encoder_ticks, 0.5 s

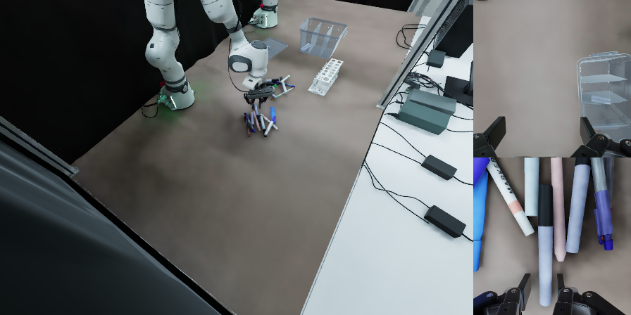R joints 26 14 -3 -148 -1 161 72, 406 -355 16, 0 -1 -100, -76 -65 1, 34. L joints 5 -1 -9 -90 4 88 1, 550 524 478, -1 7 -100, -7 -99 -7, 88. Camera 854 -1146 862, -34 44 -83, 83 55 -6
2346,2211,2017,367,2039,3885,2864,34,2106,2038,1951,1028,2096,3054,2061,88

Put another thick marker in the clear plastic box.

2343,2182,2019,355,2050,3871,2852,0,2106,2038,1951,1028,2096,3054,2061,88
